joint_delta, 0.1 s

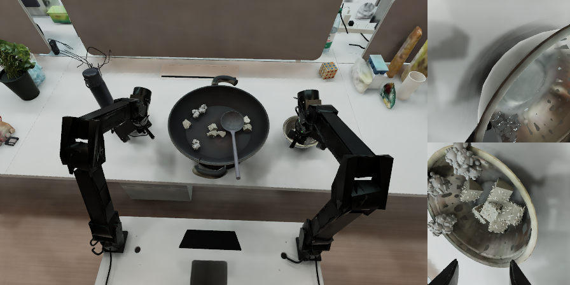R joints 3 90 67 -39 11 124, 387 -314 111, 45 -16 -88, -72 52 -46, 41. L joints -7 110 77 -33 -18 -137, 446 306 43, 39 25 -89, 64 62 46, 4. Camera -178 -34 855, 56 4 -83, 4 -100 -2

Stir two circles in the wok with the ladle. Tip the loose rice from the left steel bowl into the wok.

R499499492482514497501 L501504499490498502534
